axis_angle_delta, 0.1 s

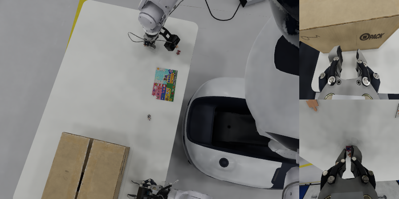R 385 -293 13, 0 -2 -100, 38 93 -2, 12. L 351 340 113, 92 -5 -38, -10 -99 -11, 41. Camera 310 204 968, 4 -23 -97, -99 -16 0

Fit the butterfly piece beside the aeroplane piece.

right position: 0.2 0.0 1.2; rotation: 0.06 -0.92 0.40 0.2; gripper: 0.9
left position: 0.0 0.0 0.0; gripper: 4.2
